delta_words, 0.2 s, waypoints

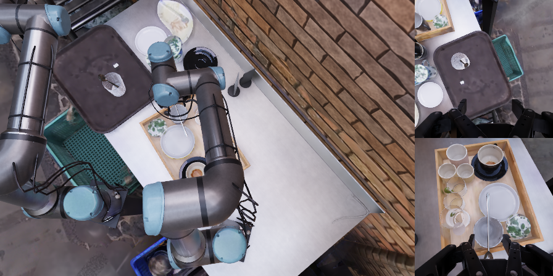R -120 1159 395, 8 97 -24, -93 -1 -36, 58. L -541 975 578, 0 100 0, -96 0 -27, 87. Camera 1291, 0 97 22, 100 0 0

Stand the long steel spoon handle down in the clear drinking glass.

R right 1 down 21 near 6 tipnear 1 tipleft 2 close 34 L right 0 open 1
